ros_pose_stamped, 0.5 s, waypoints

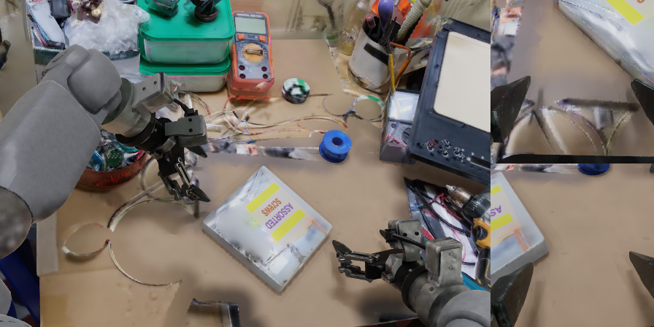R 451 -168 26, 77 17 -61, 21 -98 0, 88. L 567 83 32, 1 -64 -76, -100 0 -1, 88. Camera -3 201 876, 57 -18 -80, -10 -98 15
right_pose: {position: {x: 0.4510, y: -0.1676, z: 0.0263}, orientation: {x: -0.893, y: -0.096, z: -0.437, w: 0.048}}
right_gripper: {position: 0.0882}
left_pose: {position: {x: 0.5666, y: 0.0826, z: 0.0321}, orientation: {x: 0.662, y: -0.666, z: 0.247, w: 0.238}}
left_gripper: {position: 0.0882}

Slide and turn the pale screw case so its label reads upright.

right_pose: {position: {x: 0.4721, y: -0.1595, z: 0.0114}, orientation: {x: -0.894, y: -0.094, z: -0.436, w: 0.049}}
left_pose: {position: {x: 0.5406, y: 0.0745, z: 0.0148}, orientation: {x: 0.664, y: -0.665, z: 0.244, w: 0.240}}
